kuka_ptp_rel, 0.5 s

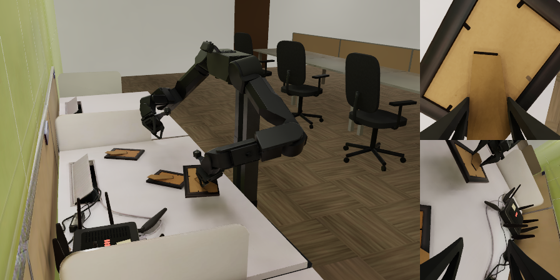R joints -34 35 47 -106 21 54 -22, 458 -20 259, -2 90 -44, 59 37 72, 53. L joints -12 -55 -10 100 45 -59 -50, 331 296 132, 1 -49 -87, -94 -29 16, 46. Torso joints 20. Base. Camera 839 1625 839, -34 -87 -34, -93 37 0

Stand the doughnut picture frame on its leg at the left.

R: PTP_REL {A1 -5.86, A2 -0.80, A3 6.55, A4 1.46, A5 4.77, A6 0.38, A7 -14.01}
R: GRIP(54.1)
L: PTP_REL {A1 11.28, A2 -0.26, A3 -9.81, A4 0.03, A5 11.36, A6 -6.67, A7 -3.66}
L: GRIP(27.6)
